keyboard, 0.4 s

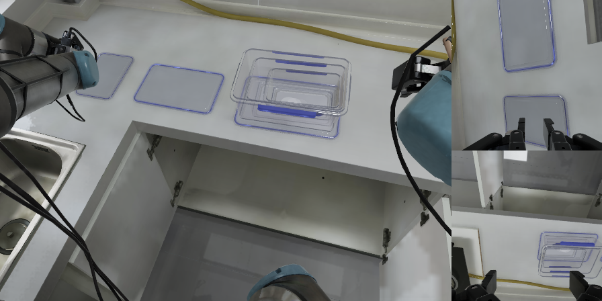R 270 395 348, 9 87 49, -98 0 19, 87. L -441 657 746, 20 82 53, -33 57 -76, 26. Camera 813, -6 83 56, 100 7 0

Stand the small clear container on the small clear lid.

L> d119 f6 w19 k4 e18 j5
